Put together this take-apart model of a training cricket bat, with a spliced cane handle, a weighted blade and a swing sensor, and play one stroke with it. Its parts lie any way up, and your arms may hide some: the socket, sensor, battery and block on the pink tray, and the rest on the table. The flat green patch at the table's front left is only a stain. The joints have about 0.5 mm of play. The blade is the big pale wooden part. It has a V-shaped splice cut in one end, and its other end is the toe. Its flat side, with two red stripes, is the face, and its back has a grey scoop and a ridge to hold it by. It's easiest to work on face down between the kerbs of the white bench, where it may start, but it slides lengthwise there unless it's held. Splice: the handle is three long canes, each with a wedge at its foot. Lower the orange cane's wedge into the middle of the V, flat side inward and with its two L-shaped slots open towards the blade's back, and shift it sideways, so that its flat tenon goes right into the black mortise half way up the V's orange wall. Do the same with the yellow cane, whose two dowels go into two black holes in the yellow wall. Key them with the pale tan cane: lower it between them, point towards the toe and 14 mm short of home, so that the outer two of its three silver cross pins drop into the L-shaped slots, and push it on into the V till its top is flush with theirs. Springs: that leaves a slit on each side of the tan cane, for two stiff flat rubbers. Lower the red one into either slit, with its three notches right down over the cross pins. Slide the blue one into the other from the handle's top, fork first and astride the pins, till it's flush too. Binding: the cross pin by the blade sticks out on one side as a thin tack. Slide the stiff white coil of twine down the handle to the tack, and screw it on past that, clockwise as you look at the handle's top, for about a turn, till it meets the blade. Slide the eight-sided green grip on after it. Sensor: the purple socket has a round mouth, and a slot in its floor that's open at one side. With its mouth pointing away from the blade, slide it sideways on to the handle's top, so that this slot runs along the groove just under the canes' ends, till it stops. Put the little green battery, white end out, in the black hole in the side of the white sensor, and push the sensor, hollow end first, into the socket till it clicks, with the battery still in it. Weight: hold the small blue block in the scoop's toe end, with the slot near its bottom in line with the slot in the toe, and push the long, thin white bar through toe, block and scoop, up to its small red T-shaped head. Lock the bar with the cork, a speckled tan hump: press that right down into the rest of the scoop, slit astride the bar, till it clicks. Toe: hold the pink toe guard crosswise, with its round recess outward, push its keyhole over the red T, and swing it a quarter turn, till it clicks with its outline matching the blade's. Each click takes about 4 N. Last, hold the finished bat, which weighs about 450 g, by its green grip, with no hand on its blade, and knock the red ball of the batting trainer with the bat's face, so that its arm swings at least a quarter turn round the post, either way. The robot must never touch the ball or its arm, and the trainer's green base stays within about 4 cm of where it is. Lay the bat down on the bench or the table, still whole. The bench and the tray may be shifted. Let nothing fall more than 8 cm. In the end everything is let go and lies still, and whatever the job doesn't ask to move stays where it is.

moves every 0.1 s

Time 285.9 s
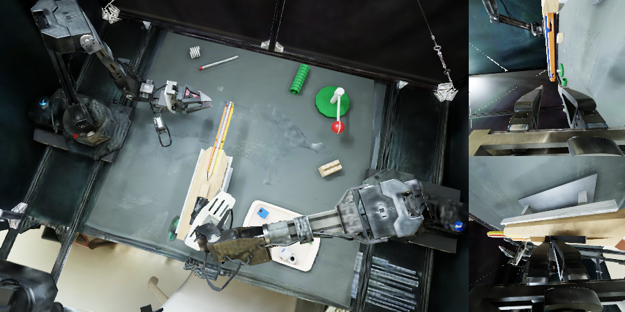C575 R479702272478585548441528424000 L484703344599506484495600505032

L489496530504481512507
L489499531501481512507
L489502529498481512507
L490502529495480511500
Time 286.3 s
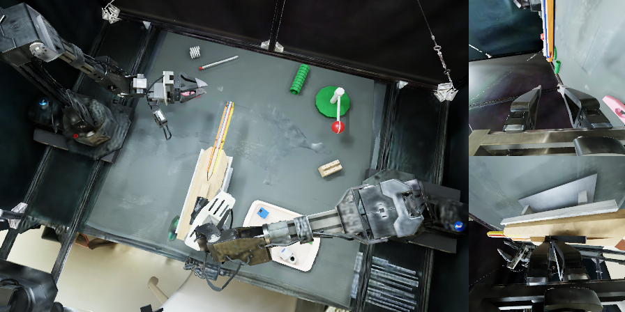C575 R479702272478585548441528424000 L480702355598519507480598505040

L490504528493481511505
L490505528491481510500
L491506528489481509500
L492505527487482507500
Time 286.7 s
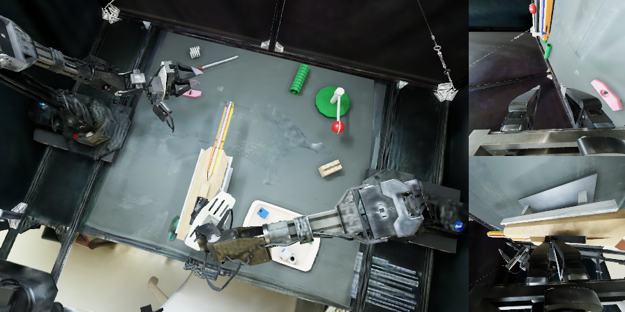C575 R479702272478585548441528424000 L475704365591533526469594489044

L495504526486482506505
L495503526486482506505
L496503524485483505505
L497503522485484504500
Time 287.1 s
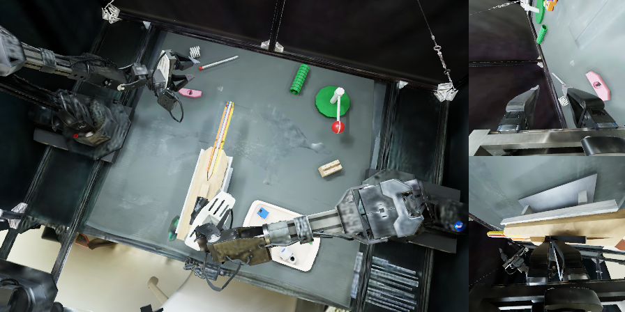C575 R479702272478585548441528424000 L472706372581546537466588466050

L497503523485484503500
L497504524484483503500
L497504524483483502500
L497504523483483502500
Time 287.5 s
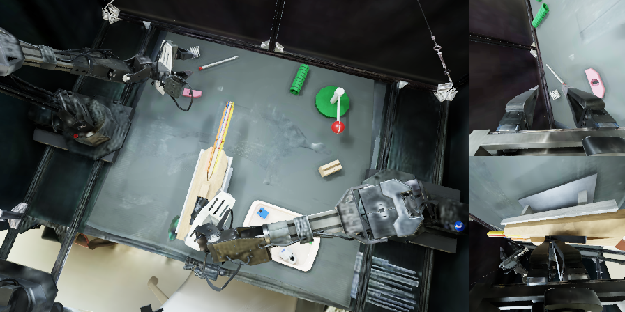C575 R479702272478585548441528424000 L470709380569558542472576441050

L497504522483484502500
L497506520483484502500
L497506520483484502500
L498507520482484501500
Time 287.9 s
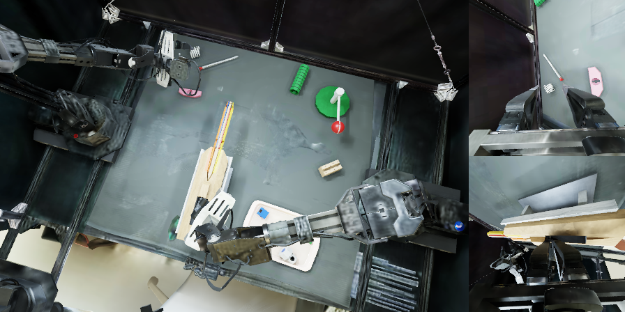C575 R479702272478585548441528424000 L467711385561568541480563425050

L499506520482484500500
L499506520482484501500
L498506519483486502500
L497508519484488503500
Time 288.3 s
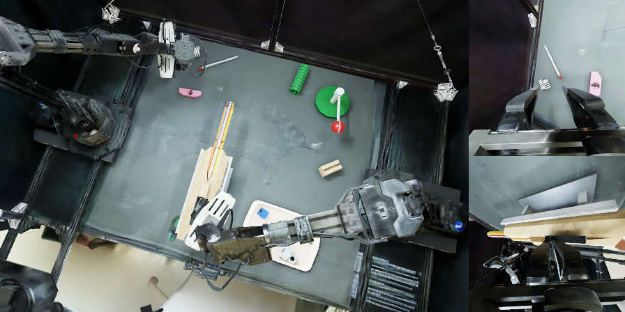C575 R479702272478585548441528424000 L466714390553577535496544410050

L497508520484488501500
L498508519483486499500
L499508518482487498500
L499507519482487498500
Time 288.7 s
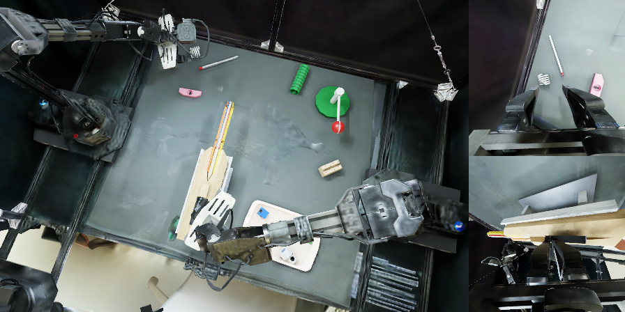C575 R479702272478585548441528424000 L464718395548584526511524404050

L500507518484488498500
L501506515486490498500
L502506513487491497500
L501506513488492497500
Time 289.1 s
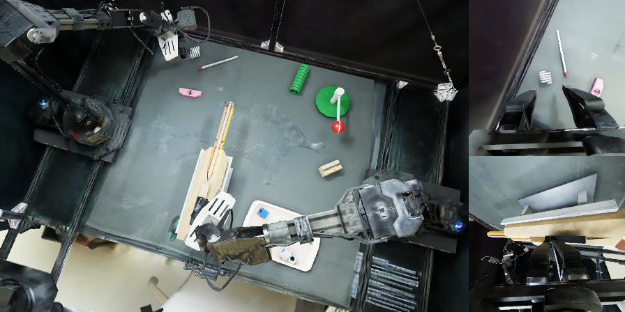C575 R479702272478585548441528424000 L463721398546587517523506403050

L503506512492494498500
L505505510495496498500
L508505507497498498500
L508505507
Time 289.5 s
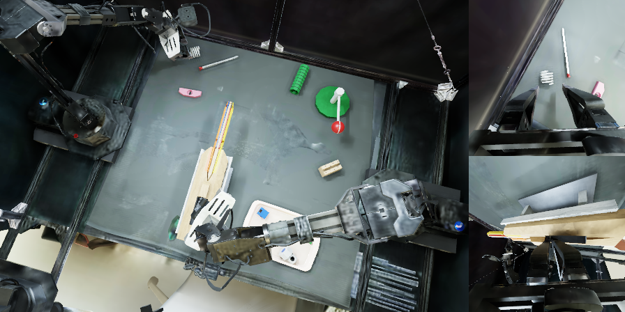C575 R479702272478585548441528424000 L463724400546588513528499404050

L508503507
L508503507
L508503507
L508503506
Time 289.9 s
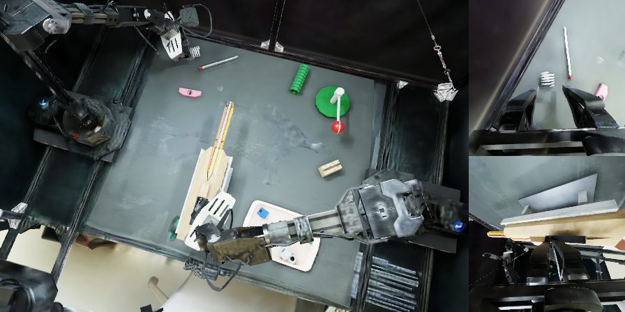C575 R479702272478585548441528424000 L464727401546588513529499404050

L507501506
L506499505
L507497504
L506497504
L506497504
L506497503
L506497504
L506497504
L506497504
L506497504
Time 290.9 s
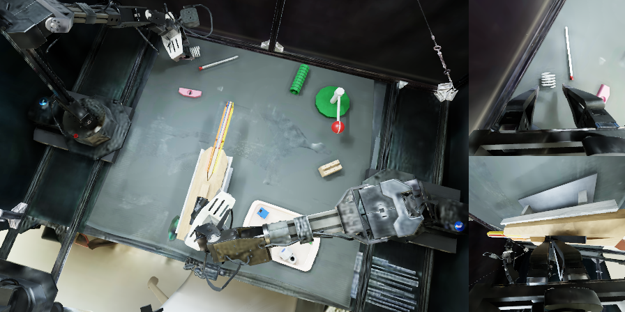C575 R479702272478585548441528424000 L464727401547588513529499404050

L506496504
L504498502
L503499501
L503499501
L502499500
L502499500
L502499500
L502499500
L502499500
L502499500
hold
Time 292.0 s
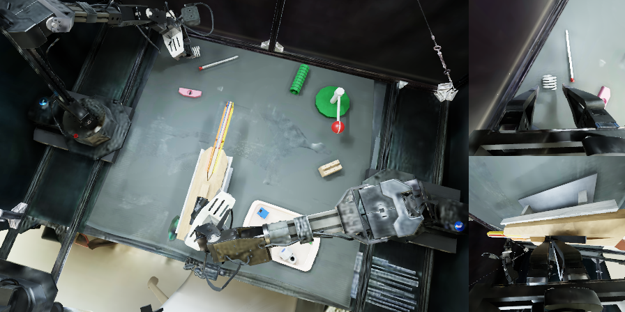C575 R479702272478585548441528424000 L465727402547587513529499404050

hold
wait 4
L502505502501500499500
L503508503
L502509503501499499500
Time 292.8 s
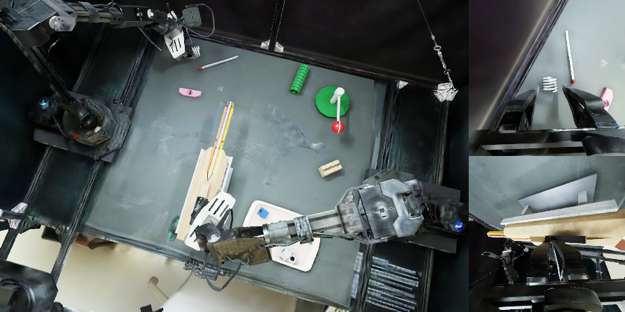C575 R479702272478585548441528424000 L467728403548586514528500404050

L502508502
L502508501
L502508500
L502507500
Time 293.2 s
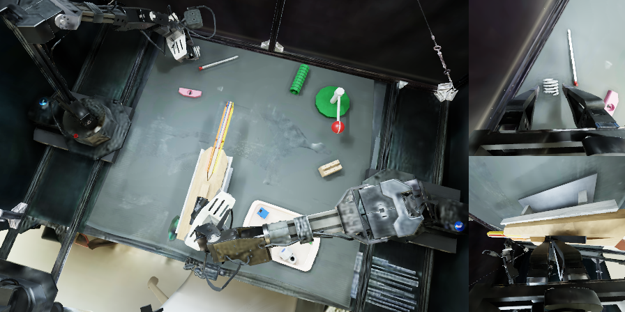C575 R479702272478585548441528424000 L467731403548586514528500404050

L503505501
L502504501
L502504501
L501502501
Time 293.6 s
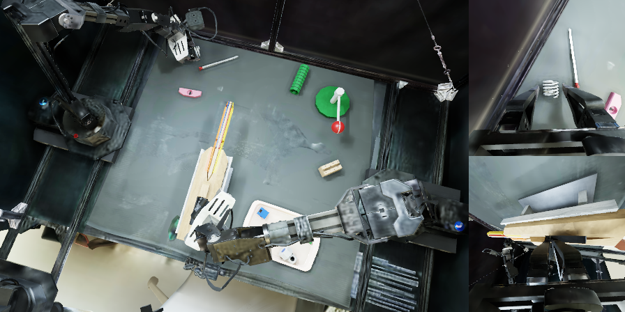C575 R479702272478585548441528424000 L468732403548586514529500404050

hold
hold
hold
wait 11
L500500500501500500460
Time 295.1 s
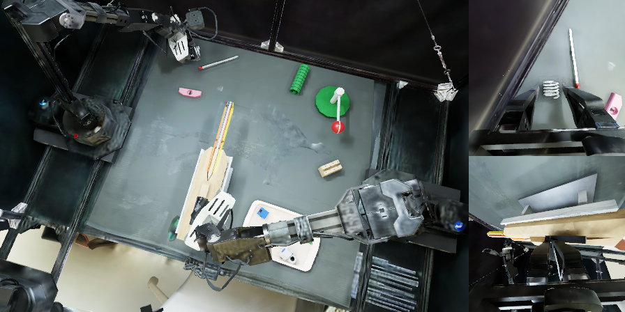C575 R479702272478585548441528424000 L468732404548586515529500404037

L500500500501500500460
L499500499500500500464
L499501498500500500468
L499501498500500500468
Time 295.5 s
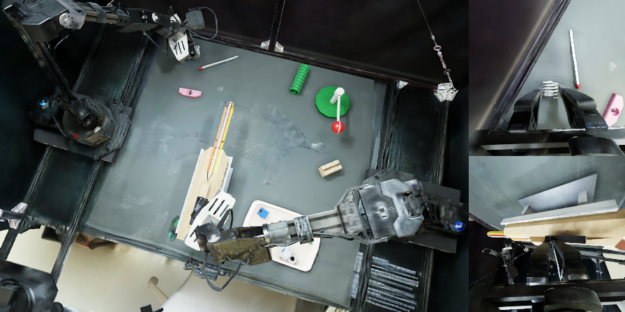C575 R479702272478585548441528424000 L468732404549586516529501404032

L499501498500500500468
L499501497
L499501497
L499501497
L498501497
L498501497
L498501497
L498501497
L498501497
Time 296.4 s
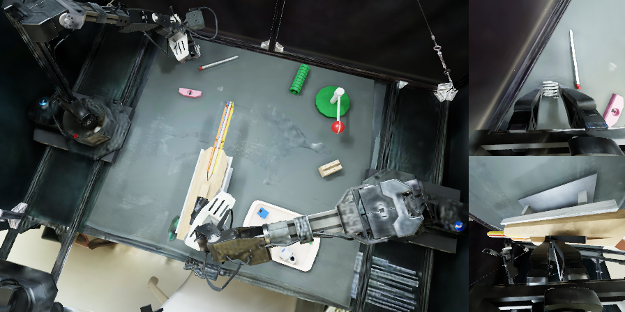C575 R479702272478585548441528424000 L469732404549586516529501404032

L498501498
hold
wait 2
R499494494 L499492499
R497488489 L499484499
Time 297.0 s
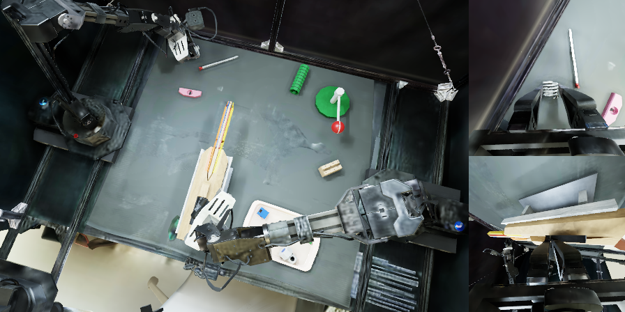C575 R479701273479585548441528425000 L468731403549586515529501404032

R496474486501499500500 L501471499499501500490
R497468484 L503462499
R502470491507495499514 L508463490499508501490
R506474499513492500508 L513469480498515502490
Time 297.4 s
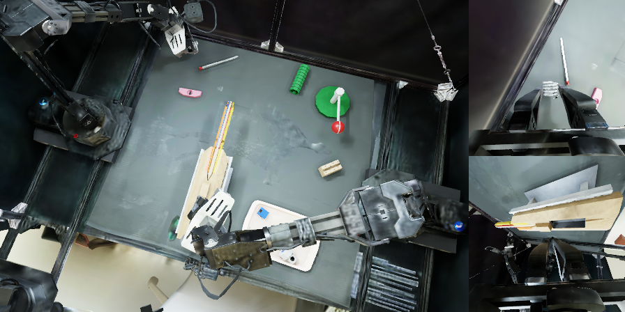C575 R479691273479582553442533426006 L469721400548587510523498403032

R509478507517489501507 L516477474496520503490
R512483511519488500500 L517481473496521503490
R512489512519487498508 L517483476497521503490
R512492512520486497507 L517485477498522503490
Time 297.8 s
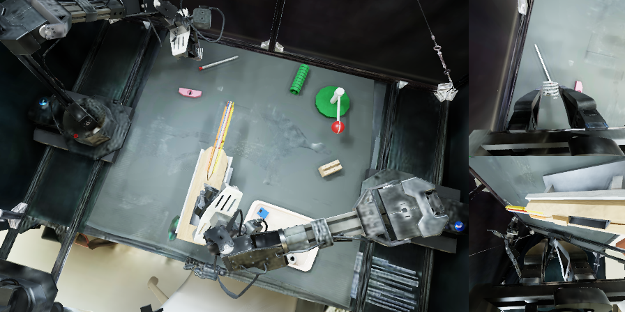C575 R483686280472569567450549429013 L473715390544589493498494400032

R512494513520486496509 L517486480499522502490
R512495512520485495506 L516489482499522502490
R512497512519485494509 L515491482499522502490
R512498512519485494507 L515492483499522502490
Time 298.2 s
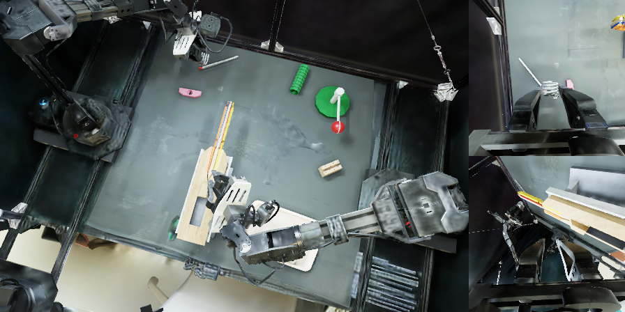C575 R487684287464554577463567436024 L478711382539590481470492405032

R512500513519485493509 L515493485499522502490
R511501515519485492507 L515493485499522502490
R512503517518485491510 L515494486499522501490
R512504520518486490507 L515494486499522501490
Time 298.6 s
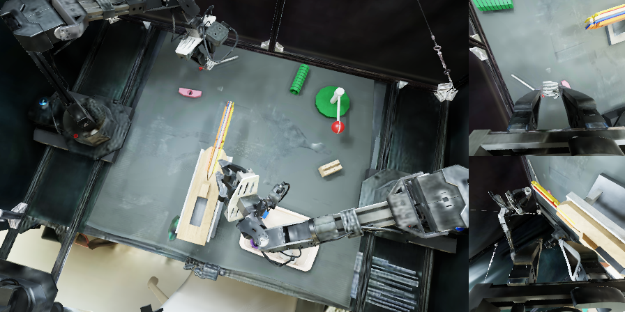C575 R491683293455540580479582447036 L482709376530591470445491417032

R513506520518486489510 L516494486499522500490
R513508519518485489507 L515495486499522500490
R514510519517485488510 L515496487499522500490
R514511520516485487507 L515496487499522500490
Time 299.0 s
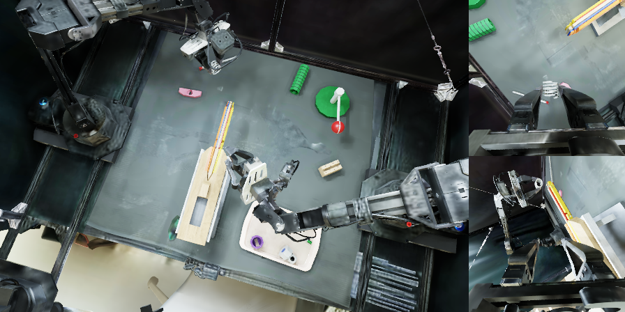C575 R496685302446530579496593463047 L486708371521590462425490435032

R514514521515485486511 L515496487499522499490
R515517522515485485508 L515497487499522498490
R516520523515486484510 L514498487498522498490
R516522524514486483506 L514498487498522498490
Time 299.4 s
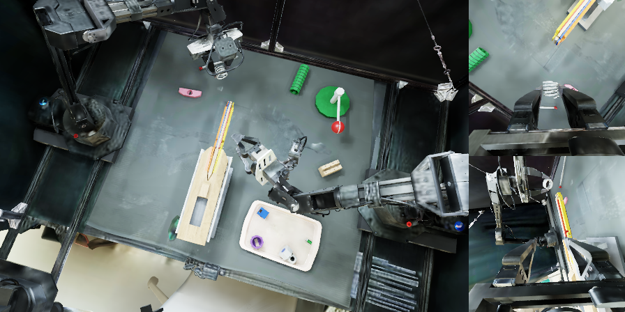C575 R501689311438525574516597480059 L490707367511589457409492459032

R517526524513486482500 L514498487498522498490
R518528525512487481500 L515498487498522498490
R518531524510487481500 L514498487498521498490
R518531524509488481500 L513499487498521498490
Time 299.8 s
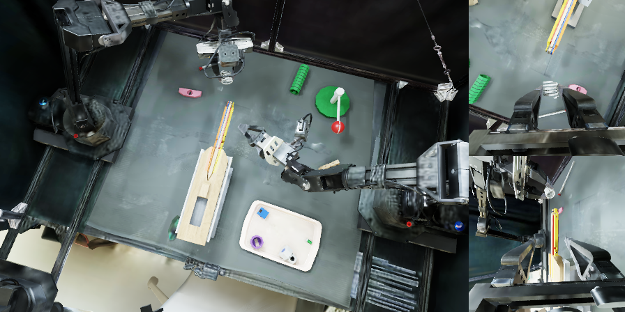C575 R507696321433529568536593496061 L494707362501588453401494485032

R513525515506491485500 L509500490498514498490
R512527514505492485500 L508500492498512498490
R513532516506491483500 L508499493498512498490
R513531515505493485500 L507499494498510499490
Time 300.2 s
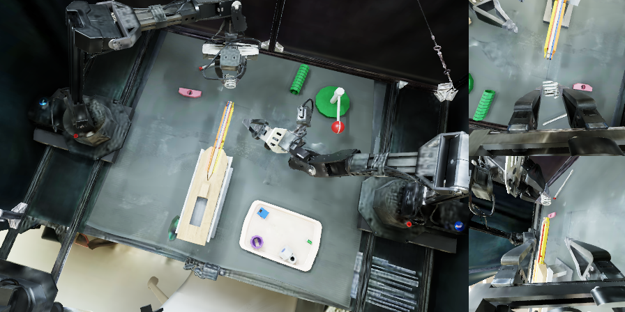C575 R512702328432534565550587507061 L497707359496587451400496501032

R514534515503493485500 L507499493499510499490
R512535512502493485500 L507499493498509498490
R512534511501494486500 L506499494498509498490
R510531508501495488500 L507499493498510498490
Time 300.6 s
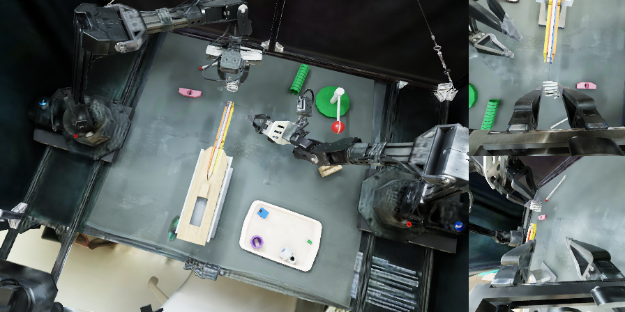C575 R515709334433541561560579513061 L498707357492586450401498513032

R507528504500495489500 L507499492498511498490
R505523501500496492500 L506499493498508499490
R503519501500497493500 L504498494499505499490
R503518501500497494500 L502498495500503499490
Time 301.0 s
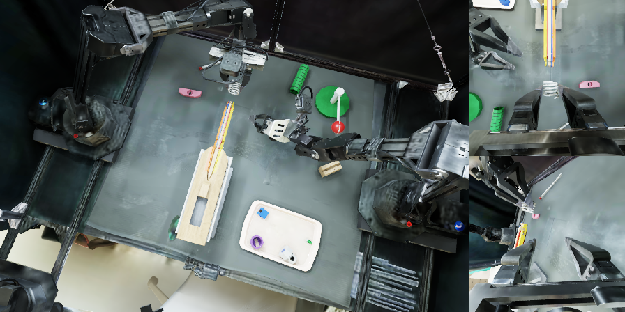C575 R517714336434546559565574515061 L499708355488586450402499522032

R502518502500498494500 L502498495
R502517502500498495500 L502499495499503499490
R500513501500499497500 L500498493
R499510499 L499498492
